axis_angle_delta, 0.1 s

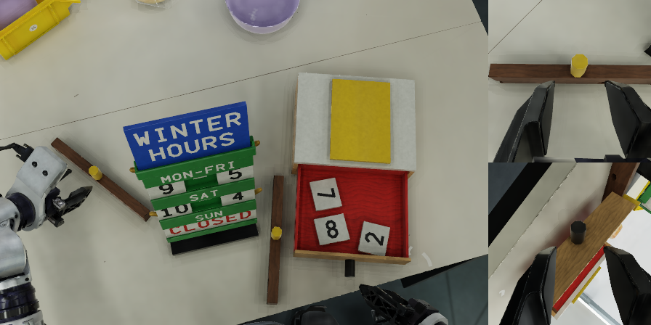R 118 -198 55, 73 42 -54, 21 62 76, 37. L 385 197 75, 43 -59 -69, -80 -60 1, 39. Camera 77 9 939, 30 -8 -95, -24 -97 0

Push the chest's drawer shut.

right position: 1.3 0.7 -1.1; rotation: -0.05 -0.84 0.53 0.3; gripper: 3.8
left position: 0.0 0.0 0.0
